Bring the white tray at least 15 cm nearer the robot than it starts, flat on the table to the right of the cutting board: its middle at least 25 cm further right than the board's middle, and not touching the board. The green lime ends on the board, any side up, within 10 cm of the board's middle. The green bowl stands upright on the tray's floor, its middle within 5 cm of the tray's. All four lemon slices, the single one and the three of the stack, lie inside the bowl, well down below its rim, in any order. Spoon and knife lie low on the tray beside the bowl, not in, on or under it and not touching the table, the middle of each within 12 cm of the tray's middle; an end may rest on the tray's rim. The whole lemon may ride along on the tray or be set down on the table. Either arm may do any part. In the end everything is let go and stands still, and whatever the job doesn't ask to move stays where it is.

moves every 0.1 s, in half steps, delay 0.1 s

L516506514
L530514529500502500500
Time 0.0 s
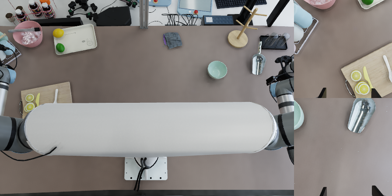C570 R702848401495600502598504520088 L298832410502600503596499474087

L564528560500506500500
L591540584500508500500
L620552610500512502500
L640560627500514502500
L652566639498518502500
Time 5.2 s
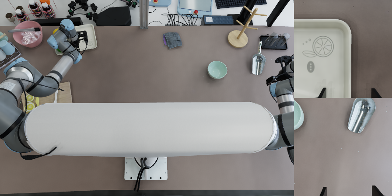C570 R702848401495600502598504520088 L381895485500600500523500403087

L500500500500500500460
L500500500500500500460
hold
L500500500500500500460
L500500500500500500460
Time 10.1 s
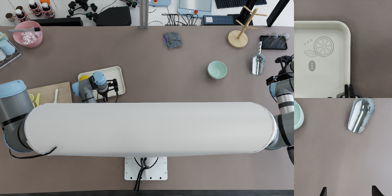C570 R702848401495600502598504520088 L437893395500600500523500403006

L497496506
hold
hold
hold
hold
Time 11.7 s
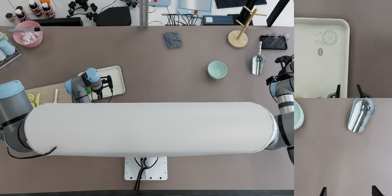C570 R702848401495600502598504520088 L427878393500600501528500404035

L290488440500424500500
L285496437500416500500
L283502437500408500500
L281502436500402500500
L281504436500400500500
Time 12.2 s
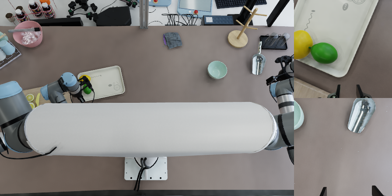C570 R702848401495600502598504520088 L396876384500600501563501422035

L279504436500398500500
L277506434500398500500
L277508434500400500500
L277508434500406500500
L279508434500410500500
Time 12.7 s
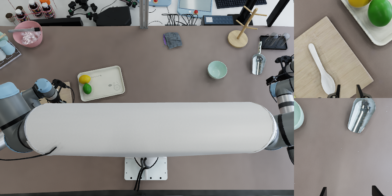C570 R702848401495600502598504520088 L364877375500600501593500464035

L291510438498422500500
L304514442498432500500
L337528451498448500500
L368540459500460500500
L409546471500474500500
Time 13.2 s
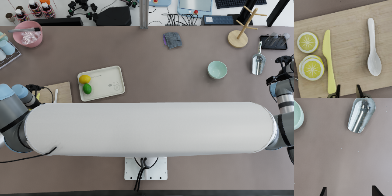C570 R702848401495600502598504520088 L334879367500600501600500502035

L442548482500484500500
L467536489500492500500
L483526494
L494516497
L496508497
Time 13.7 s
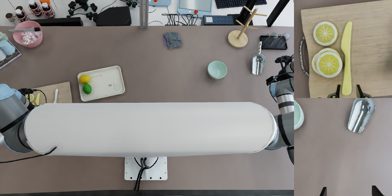C570 R702848401495600502598504520088 L325885364500600501599500511035

L498506498
hold
hold
hold
hold
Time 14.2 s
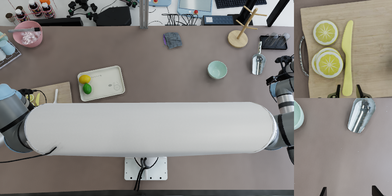C570 R702848401495600502598504520088 L325886363500600501599500511035

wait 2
L501510494
L500522488
L500532488
L499538490
L499536494
L501530496
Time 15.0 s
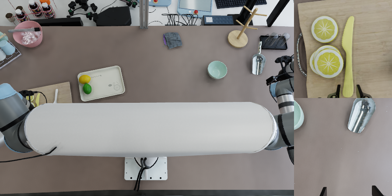C570 R702848401495600502598504520088 L325889362500600501599500511035

L500522498
L500514500
L500508500
hold
hold
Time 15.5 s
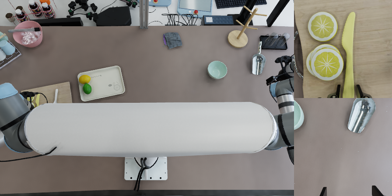C570 R702848401495600502598504520088 L325893362500600501599500511035

hold
hold
hold
L500498500
hold
hold
hold
hold
hold
L498496500
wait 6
L502502500500498500465
L502502500500498500465
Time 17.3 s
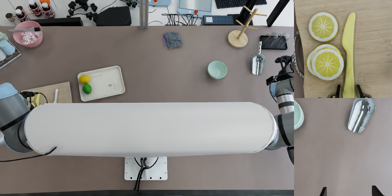C570 R702848401495600502598504520088 L324892362500600501599500511035

L502502500500498500465
hold
L502500500500500500476
L496496497500500500489
L498494500
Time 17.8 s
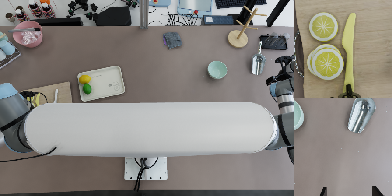C570 R702848401495600502598504520088 L325892362500600501599500512000

L496496497
hold
hold
L500498500500500500535
L500498502500500500535
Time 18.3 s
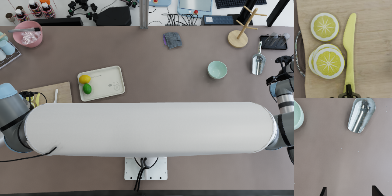C570 R702848401495600502598504520088 L324891362500600501599500512000

L502484502500500500535
L502468502500500500535
L502462502500500500523
L500460500500500500507
L500470500
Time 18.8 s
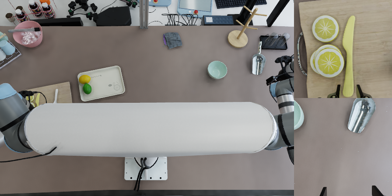C570 R702848401495600502598504520088 L324888362500600501599500512035

L500482500
L500490500
L500496500
hold
hold
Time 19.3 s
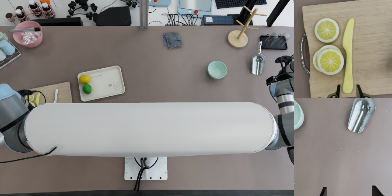C570 R702848401495600502598504520088 L324885362500600501599500512035

hold
L500514500
L500526502
L500536502
L502544502
L502538502
L502534500
L502524500
